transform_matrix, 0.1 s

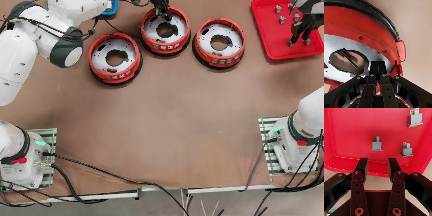R 398 -625 74, -13 -4 -99, 23 -97 0, 38. L 568 -72 48, -11 -39 -92, 94 -33 3, 0. Camera -249 8 1085, 34 -2 -94, -7 -100 0
right matrix: 0.964 0.233 -0.131 0.398 0.231 -0.972 -0.035 -0.625 -0.135 0.004 -0.991 0.074; gripper: 0.038
left matrix: 0.310 0.945 -0.109 0.568 0.862 -0.327 -0.387 -0.072 -0.401 0.025 -0.916 0.048; gripper: 0.000

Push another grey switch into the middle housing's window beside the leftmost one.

right matrix: 0.964 0.232 -0.128 0.397 0.230 -0.973 -0.030 -0.624 -0.132 0.000 -0.991 0.051
left matrix: 0.311 0.941 -0.134 0.559 0.862 -0.338 -0.377 -0.065 -0.400 0.002 -0.917 0.020
